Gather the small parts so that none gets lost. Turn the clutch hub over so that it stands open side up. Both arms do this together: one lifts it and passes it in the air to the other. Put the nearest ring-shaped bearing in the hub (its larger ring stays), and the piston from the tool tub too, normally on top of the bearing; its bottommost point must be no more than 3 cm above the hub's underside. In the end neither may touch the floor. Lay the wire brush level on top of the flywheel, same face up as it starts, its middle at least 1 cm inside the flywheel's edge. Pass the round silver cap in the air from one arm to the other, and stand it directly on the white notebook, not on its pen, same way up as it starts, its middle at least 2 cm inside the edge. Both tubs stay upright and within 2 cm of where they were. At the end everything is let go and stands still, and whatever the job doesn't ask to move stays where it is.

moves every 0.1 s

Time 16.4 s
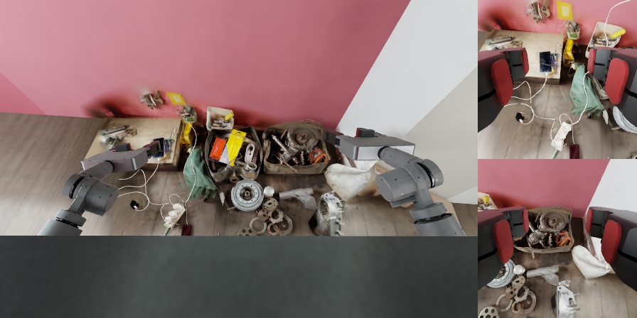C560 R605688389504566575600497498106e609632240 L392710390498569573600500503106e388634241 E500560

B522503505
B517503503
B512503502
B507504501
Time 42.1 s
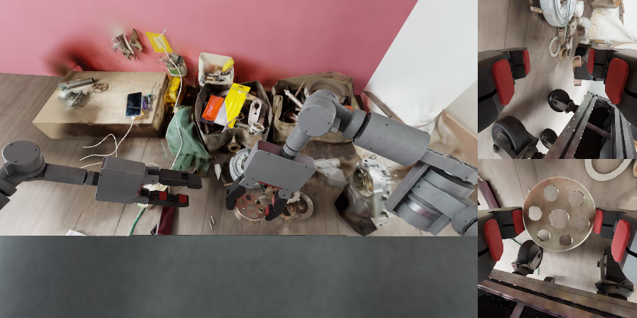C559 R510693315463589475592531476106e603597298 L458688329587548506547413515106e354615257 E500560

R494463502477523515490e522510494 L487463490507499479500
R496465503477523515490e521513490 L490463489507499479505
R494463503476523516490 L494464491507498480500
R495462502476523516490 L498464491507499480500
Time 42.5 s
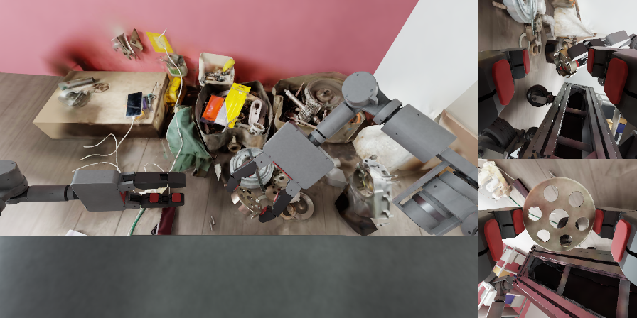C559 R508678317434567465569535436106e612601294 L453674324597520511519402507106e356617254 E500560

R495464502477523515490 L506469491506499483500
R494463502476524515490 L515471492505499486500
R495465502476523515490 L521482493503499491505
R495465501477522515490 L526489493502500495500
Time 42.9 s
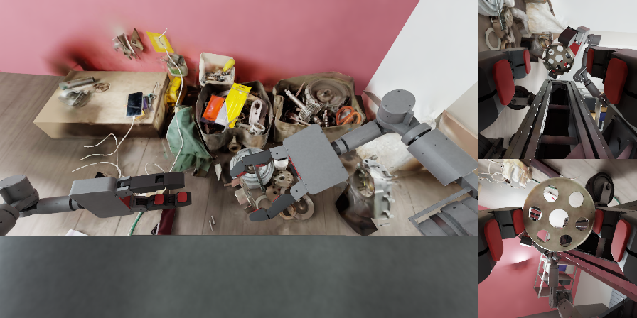C559 R506664317414542472540522411106e623609284 L459664320599502512502400502106e361620254 E500560

R496467502479521513490 L527494494
R497470502480520512490 L526497496e515511484
R497475501484516511490 L527498496e516511484
R498481501487512509490e504516462 L527498496
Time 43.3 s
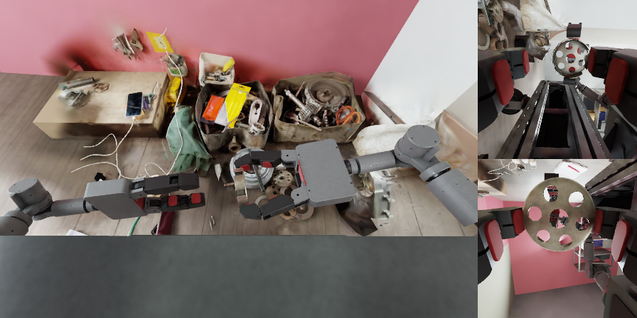C559 R504650317402517491509497400106e631619263 L472661318599500512500400500106e367625247 E500560

R498486501490510506490e501513469 L526498496
R498487502492509505490 L527499496
R499493500496504503490 L522499497
L515499498
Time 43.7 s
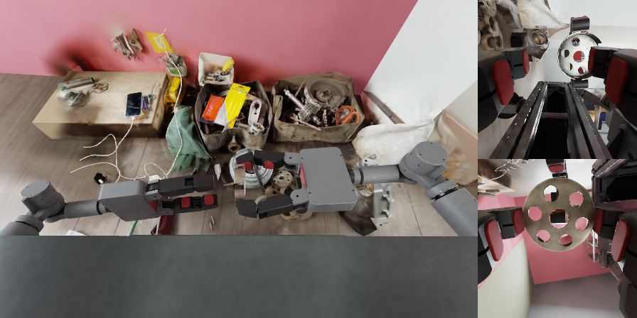C559 R503646318401511499500488401106e632623254 L481660316599500512500400501106e371627243 E500560

L508500499
L502501500
hold
hold
L510501501501500500479
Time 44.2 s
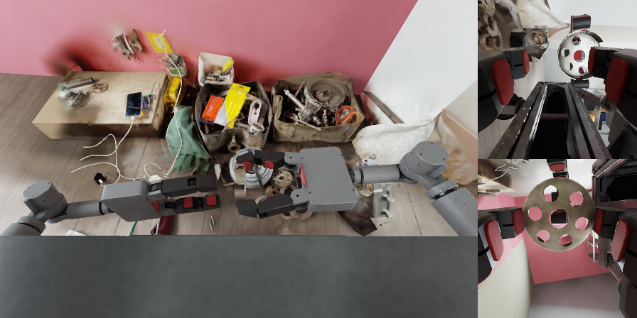C559 R503646318401511499500488401106e632623254 L483660316599500512500400500090e372628243 E500560

L520502502501500499479
L527501503501500499486
L529501504501500499482
L527501503500500499473
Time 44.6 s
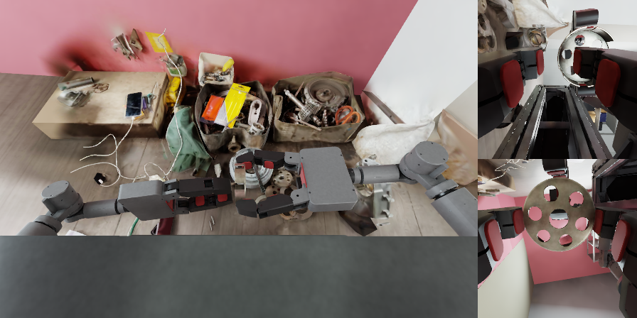C559 R503646318401511499500488401106e632623254 L494660317599498512498400499039e378629244 E500560

L522501502500500499486
L516500501501500500515
L512500500501500500487
L507501500500500500488
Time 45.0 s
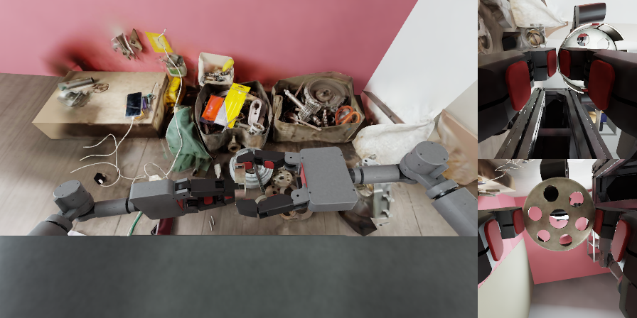C559 R503646318401511499500488401106e632623254 L500660317599498512498400499014e381630244 E500560

L503501500500500500509
L503501500500500500496
L502502501500500500487
L502501501
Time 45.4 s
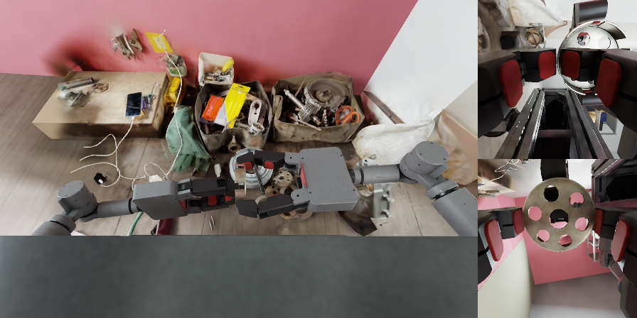C559 R503646317401511499500487401106e632623254 L502660317599497512497400498002e382631245 E500560

L502501500
L502501500
L502501500
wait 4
R500500500500500500514
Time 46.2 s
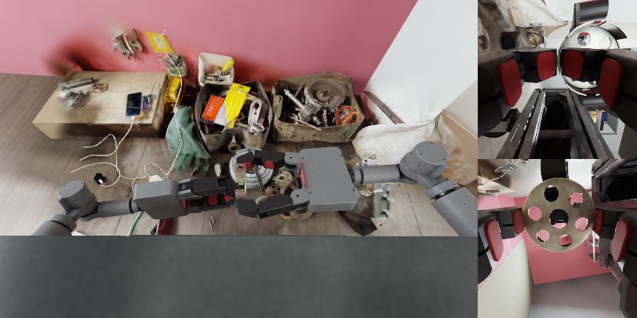C559 R503646318401511499500487401106e632623254 L502660317599497512498400498002e383631245 E500560

R500499500500500500508
R500498500500500500508
R500497500500500500508
R501493500
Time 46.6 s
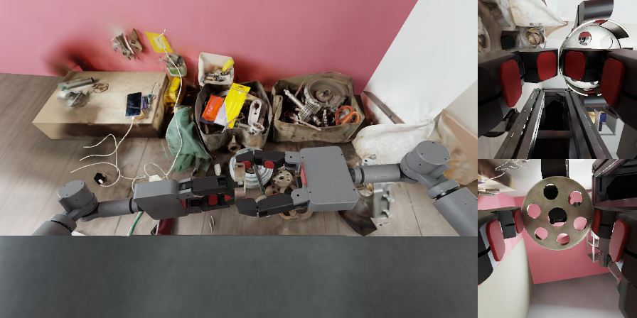C559 R503645318401511499500488401106e632622254 L503660318599497512497400499002e383631245 E500560

R501489500
R501487500
R502486500
R513485500
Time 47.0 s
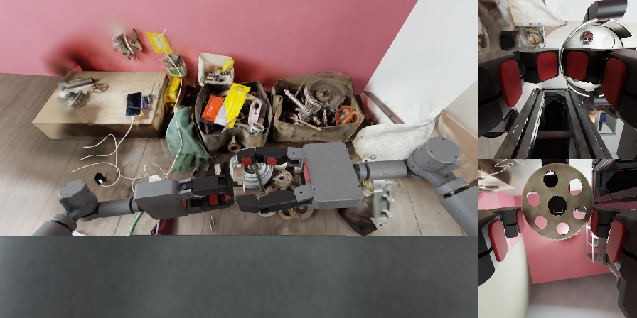C559 R504639318401511499500489401106e635621253 L503660317599497512497400499002e383631245 E500560

R523484500
R535492504498502498500
R543500506497503496500
R540517517495507489500
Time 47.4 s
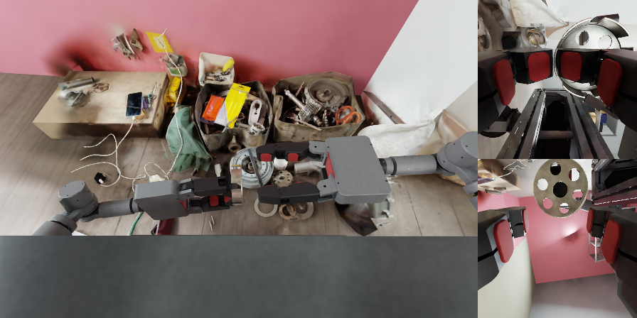C559 R519636321401515503495487401106e643617251 L503661318599498512498400499001e382631244 E500560

R536531528492510482500
R532540535491513478500 L498507502500500507499
R529544538492514476500e516483509 L496514504500500513499
R528545539492514476500e508486518 L492523507500500520499
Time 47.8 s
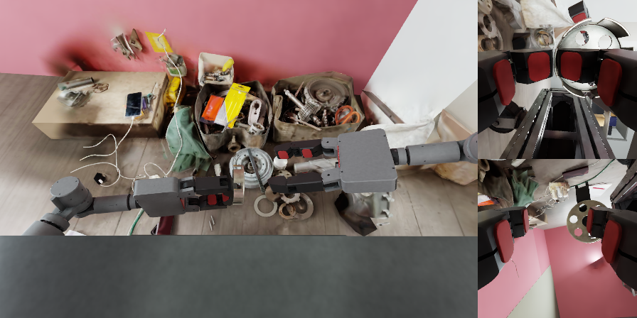C559 R531650332411542514476480405106e652610252 L502663318599507512507400499001e379630243 E500560

R528545540492514476500 L490530508500500526499
R527545538492514476500 L488533508500500528499
R527543540492514476500 L488532511501500529499
R527543540492514476500 L487533513502500530499
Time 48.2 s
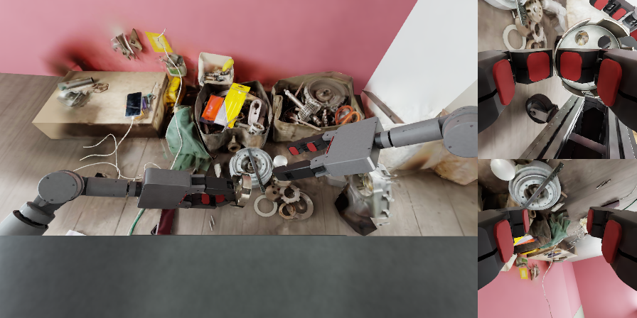C559 R544671351439576523447483417106e648603269 L497678321586550511550413500001e371627249 E500560

R526542539492514476500 L486533515502499529499
R524542539493514477500 L489530516501500528499
R522541538493513478500 L490530517501500529499
R516543531494510482500 L488529515502500529499
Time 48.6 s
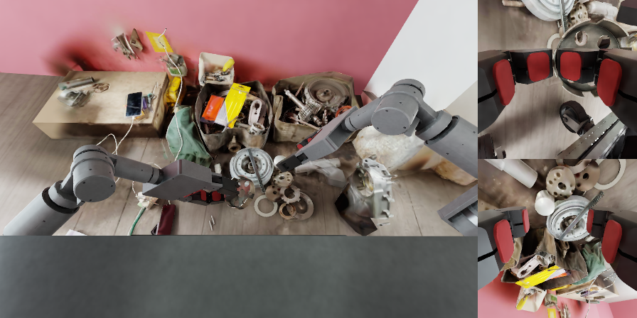C559 R554690366472593522429495430106e630599289 L493692326558581512581442499001e385626267 E500560

R509543526495508487500 L488529509501500529499
R501541518498505493500e459505510 L490529511501500529499
R491537510e471512499 L488532511501500529499
R494530505 L491534513501500526499e571479518
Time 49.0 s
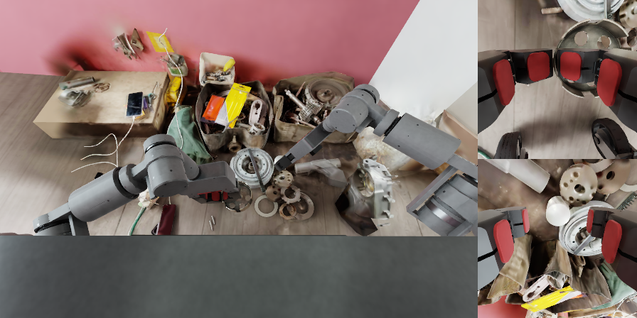C559 R555706373481596521425500434106e616600294 L488706330520597513598480499001e410619282 E500560

R495520504 L490541511500500525499e570477508
R498511502 L497538507501500515499
R499503501 L502534504501500506499
L501528502
